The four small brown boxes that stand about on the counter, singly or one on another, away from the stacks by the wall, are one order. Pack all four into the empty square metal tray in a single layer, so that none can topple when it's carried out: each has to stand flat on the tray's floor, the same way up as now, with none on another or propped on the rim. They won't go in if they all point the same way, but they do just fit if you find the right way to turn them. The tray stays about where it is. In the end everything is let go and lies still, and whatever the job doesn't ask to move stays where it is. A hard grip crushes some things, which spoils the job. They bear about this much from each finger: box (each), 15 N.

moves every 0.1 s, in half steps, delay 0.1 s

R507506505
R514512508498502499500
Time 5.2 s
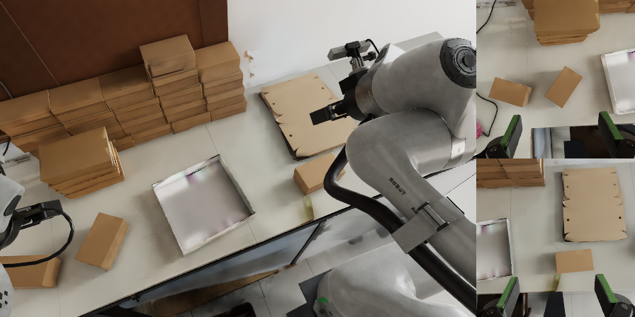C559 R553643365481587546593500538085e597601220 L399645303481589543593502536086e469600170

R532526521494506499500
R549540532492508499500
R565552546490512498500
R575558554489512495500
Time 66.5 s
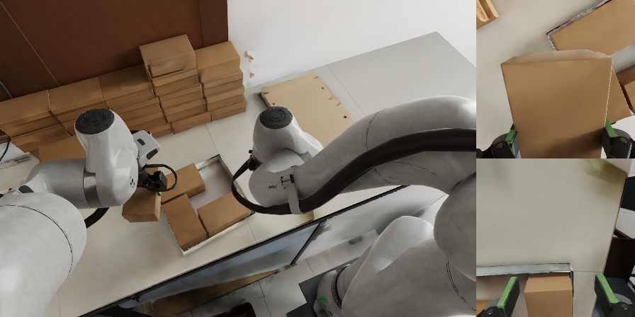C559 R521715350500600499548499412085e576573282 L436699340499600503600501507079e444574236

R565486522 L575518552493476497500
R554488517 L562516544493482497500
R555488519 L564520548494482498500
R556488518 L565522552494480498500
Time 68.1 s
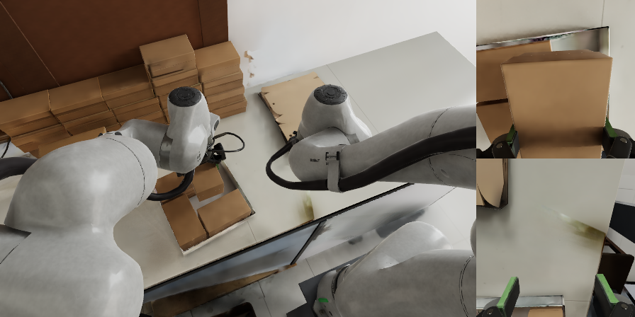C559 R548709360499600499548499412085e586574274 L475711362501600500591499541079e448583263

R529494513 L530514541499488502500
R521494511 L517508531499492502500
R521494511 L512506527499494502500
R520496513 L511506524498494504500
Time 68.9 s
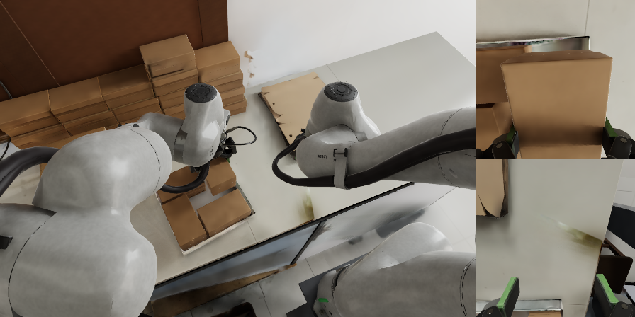C559 R552709361499600499548500412085e587574273 L482713367501600501589498546079e449586269

R524494515 L505504518498494504500
R520494515 L502502516
R516494513 L498500514
R512496512 L494500513
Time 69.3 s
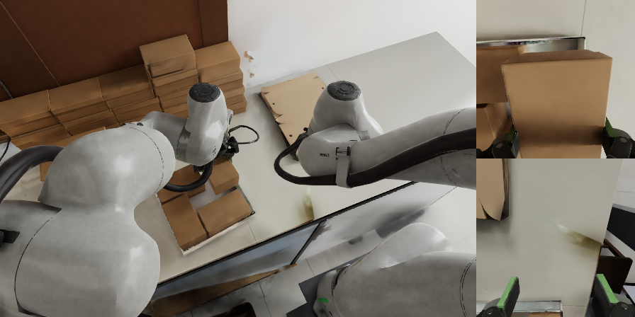C559 R553708362499600499548500412085e587574272 L483714368502600501588498548079e450587270

R513496510 L494500513
R513496510 L493500510
R513496510 L494500508
R509496508 L496500505
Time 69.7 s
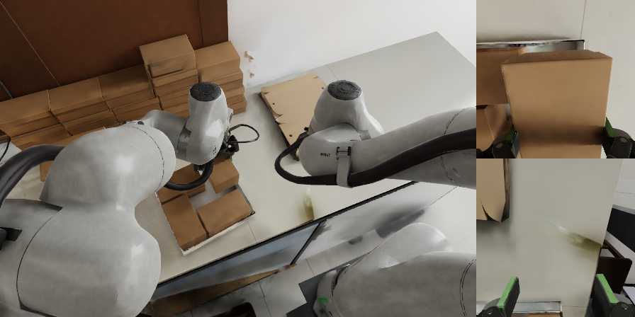C559 R555708363500600499549500413085e588575272 L483714369501600501587499548079e450588271

R504498506
hold
R496500500
R494500499
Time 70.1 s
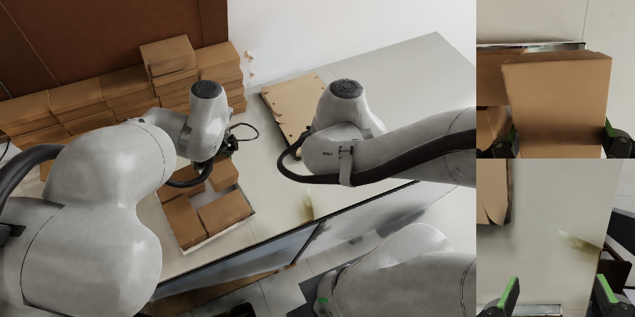C559 R556708363500600500549500413085e588575272 L482714369500600500587500549079e450588272

R494500499
R496502500
hold
hold
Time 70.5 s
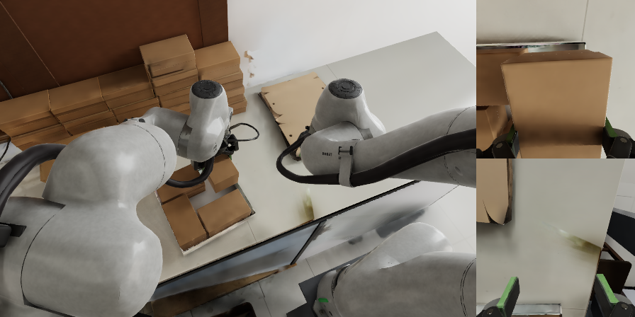C559 R555708363500600500550500413085e588575273 L482714369500600500587500549079e450588272

hold
L499508502
L501518507
L501526507
L503532508
L507534505501502498500
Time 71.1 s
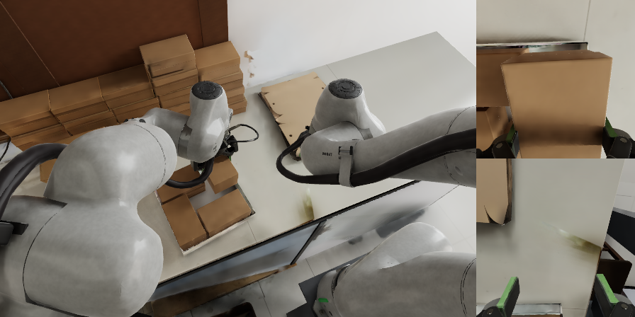C559 R555708363500600500549500413085e588575273 L482716369499600499587501549079e450589273

L508532501
L511530500
L512528497
L511530496
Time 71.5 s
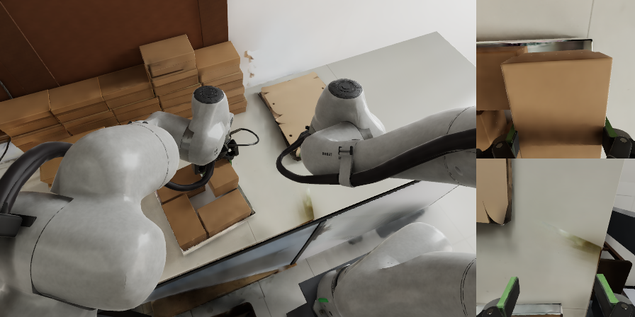C559 R555708363500600500549500413085e588575273 L483720368499600497588502548079e451590275

L507530494
L505532498
L505532504
L507532509
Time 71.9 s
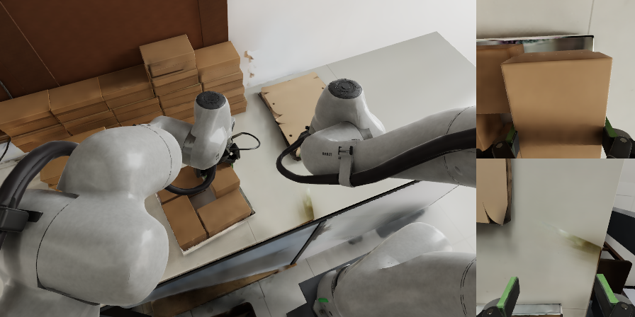C559 R555708363500600500549500413085e588575273 L483724367499600497588502548079e451592276

L509532515
L508534517
L506534516
L505534518
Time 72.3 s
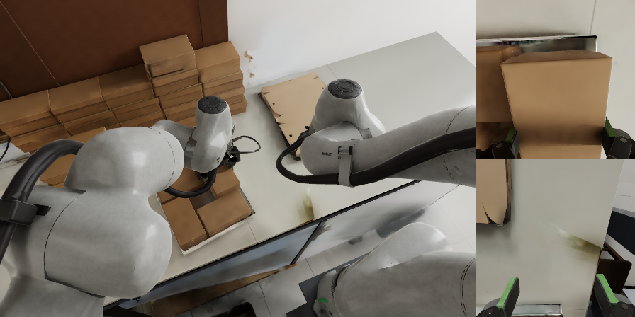C559 R555708363500600500549500413085e588575273 L484728367499600497588502548079e451593278

L504534517
L504532517
L504528515
L504522515505500498500
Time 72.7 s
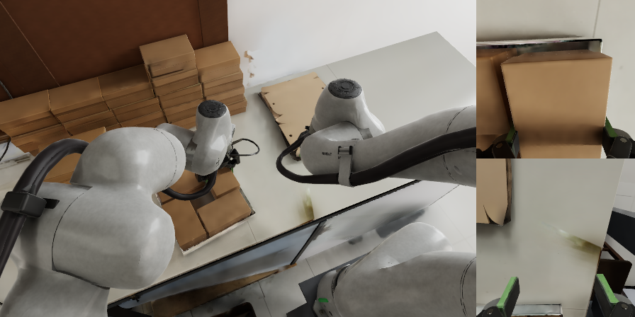C559 R555708363500600500549500413085e588575273 L483732368499600497588502548079e452595281

L504518515505500498500
L507512514505500498507
L507508514505500498507
L507506514505498498505
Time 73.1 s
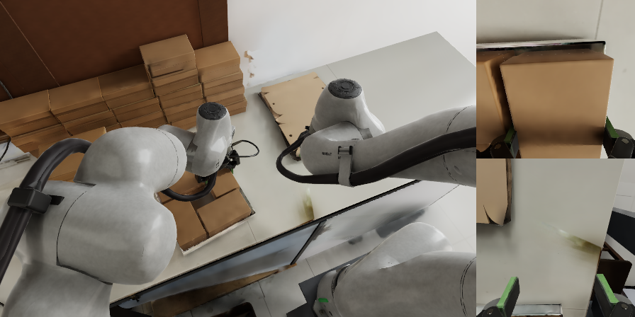C559 R555708363500600500549500413085e588575273 L483734368499600497588502548086e452596282

L505504513505498498500
L504504511505500498500
L504506511505500498500
L505506509
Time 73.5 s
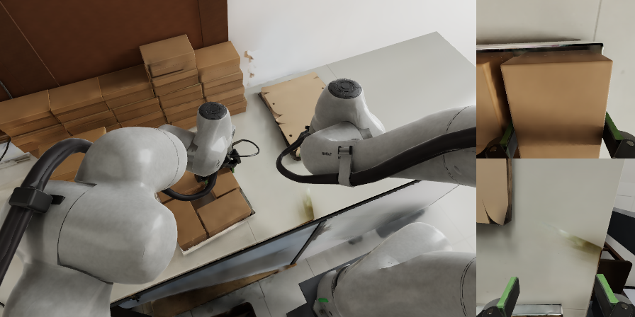C559 R555708364500600500549500413085e588575273 L484734369499600498588502548086e452597282

L502504505
L503502503
L502500501
L500492496
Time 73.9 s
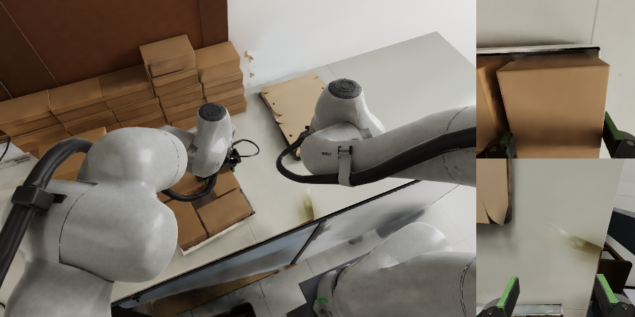C559 R555708364500600500549500413085e588575273 L484735370500600500588500548086e452597282

L500486489
L498478484
L498470480
L497462477
L496456474
L496454474
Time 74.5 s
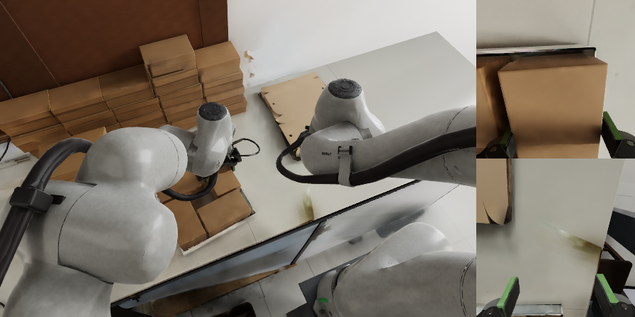C559 R555708364500600500549500413085e588575273 L484733370500600501588500548086e452596281

L497454472
L497444472
L497434471
L496412468494500499500
